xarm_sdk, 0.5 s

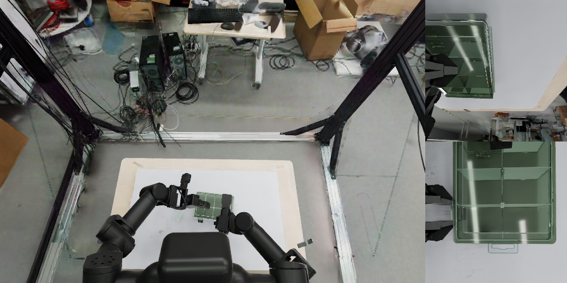R 256 -91 26, 3 0 -100, -11 -99 0, 26. L 354 -8 57, -4 -77 -64, -4 -63 77, 0. Camera 45 -39 1329, 47 1 -88, 2 -100 0
right.set_servo_cartesian([256.2, -90.9, 26.4, 179.9, -1.6, -6.3])
right.set_gripper_position(204)
left.set_servo_cartesian([353.9, -7.7, 57.1, 129.5, -0.5, -3.2])
left.set_gripper_position(0)

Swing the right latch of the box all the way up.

right.set_servo_cartesian([256.3, -91.4, 20.5, 179.9, -13.7, -5.8])
right.set_gripper_position(342)
left.set_servo_cartesian([348.3, 6.0, 41.6, 132.5, 0.1, -3.2])
